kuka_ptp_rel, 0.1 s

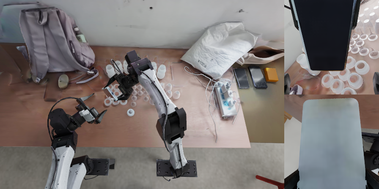R joints 27 126 124 -79 -59 64, 334 103 216, -32 80 -51, -64 -58 -50, 73. L joints 15 53 22 7 53 50, 291 170 180, 74 -62 -24, -65 -58 -50, 98. Camera 66 -42 887, 36 0 -93, 2 -100 1

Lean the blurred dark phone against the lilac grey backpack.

R: GRIP(31.5)
L: PTP_REL {A1 0.02, A2 0.00, A3 0.09, A4 -0.06, A5 0.02, A6 0.02}
L: GRIP(98.2)
